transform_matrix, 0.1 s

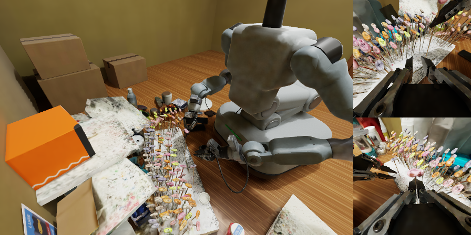R 356 -35 257, 54 54 -64, 71 -70 0, 3. L 334 58 213, 59 -65 -49, -74 -67 -1, 22. Camera 642 532 890, -30 -73 -61, -92 38 0
right matrix: 0.451 0.712 0.538 0.356 0.460 -0.702 0.544 -0.035 0.765 0.002 -0.644 0.257; gripper: 0.003
left matrix: 0.321 -0.743 0.587 0.334 -0.367 -0.669 -0.646 0.058 0.873 -0.008 -0.487 0.213; gripper: 0.022

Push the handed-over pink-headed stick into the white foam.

right matrix: 0.450 0.713 0.538 0.356 0.460 -0.701 0.545 -0.035 0.766 0.002 -0.643 0.257; gripper: 0.000
left matrix: 0.310 -0.760 0.571 0.328 -0.359 -0.650 -0.670 0.007 0.880 0.003 -0.475 0.229; gripper: 0.023
